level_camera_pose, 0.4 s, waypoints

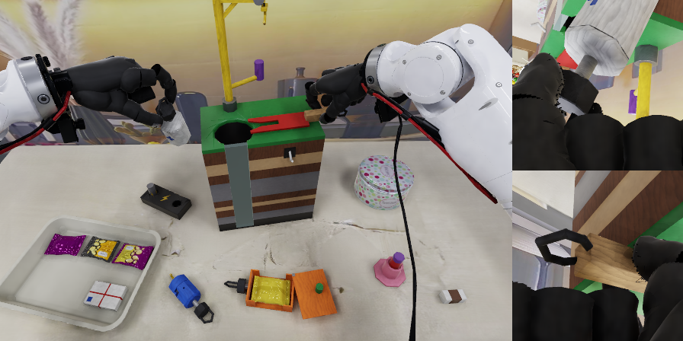R 111 383 516, -42 91 -6, 16 1 -99, 15, tips -26 -131 204, -15 -145 199, -30 -119 117, -5 -123 123, 0 -119 94. L -161 295 424, 74 67 -6, 37 -32 87, 24, tips -3 122 219, 1 151 207, -11 112 130, -3 124 111, 16 121 105. Camera 673, -3 72 69, 100 4 0
R528596379458591494516501401015t500500500i500500500m500500500r500500500l500500500 L460574356574567494537468587024t500500500i500500500m500500500r500500500l500500500

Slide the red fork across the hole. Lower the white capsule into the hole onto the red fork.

R528596379458590494515500401000 L477566369582557506500489599000
